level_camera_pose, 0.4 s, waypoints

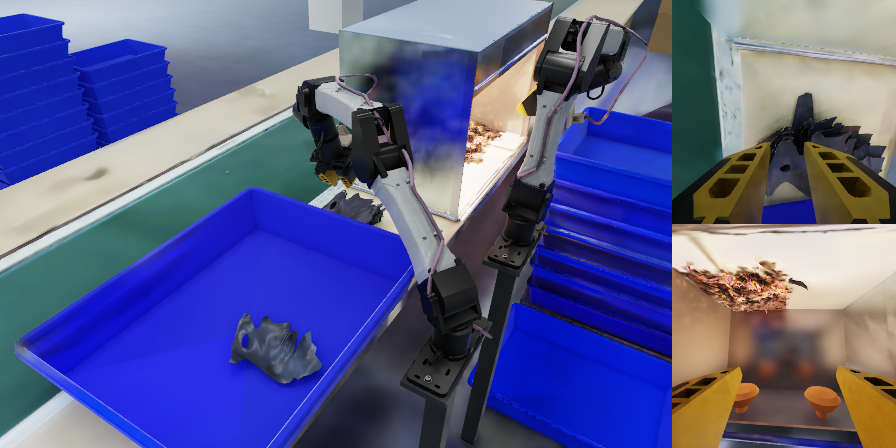R 472 456 1205, -68 55 48, -56 4 -83, 94. L 9 600 1057, 26 96 14, 86 -16 -49, 33. Camera 686, 0 56 83, 100 1 0
R618614551432555548444504417094 L502650514526596514586484451033

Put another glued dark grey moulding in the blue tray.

L502656513529595515585482450033
